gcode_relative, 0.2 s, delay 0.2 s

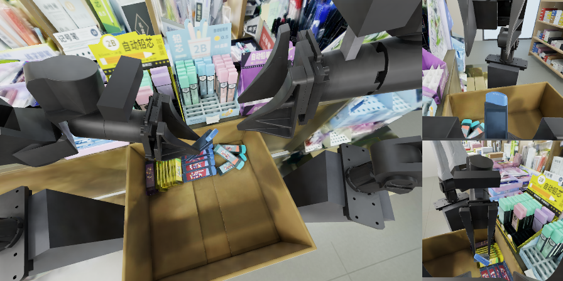R 113 -107 316, 22 92 -33, 97 -24 -2, 55. L 109 -14 230, -13 -96 -24, -99 13 4, 27. Camera -42 -28 519, 48 -7 -88, -14 -99 0

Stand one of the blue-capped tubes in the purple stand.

T1 G91 G1 X0.1 Y2.6 Z-2.0 A0.1 B-0.1 C0.0 S56.6
T2 G91 G1 X0.7 Y-0.5 Z0.5 A-0.2 B0.1 C-0.3 S17.0
